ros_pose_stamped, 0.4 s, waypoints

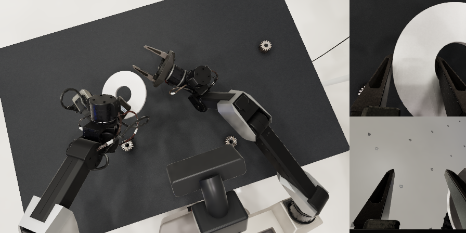R 562 29 214, 60 70 39, -57 71 -42, 63. L 451 158 208, 65 -5 -75, 30 -90 33, 47. Camera 228 36 930, 18 -6 -98, -31 -95 0
right_pose: {position: {x: 0.5616, y: 0.0294, z: 0.2142}, orientation: {x: -0.343, y: 0.434, z: 0.165, w: 0.816}}
right_gripper: {position: 0.0627}
left_pose: {position: {x: 0.4511, y: 0.1578, z: 0.2080}, orientation: {x: 0.914, y: 0.204, z: 0.335, w: 0.104}}
left_gripper: {position: 0.0467}

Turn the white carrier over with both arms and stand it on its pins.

right_pose: {position: {x: 0.6019, y: -0.0620, z: 0.1994}, orientation: {x: -0.417, y: 0.426, z: 0.115, w: 0.795}}
right_gripper: {position: 0.0631}
left_pose: {position: {x: 0.3857, y: 0.0588, z: 0.1794}, orientation: {x: 0.928, y: 0.084, z: 0.353, w: 0.089}}
left_gripper: {position: 0.0042}
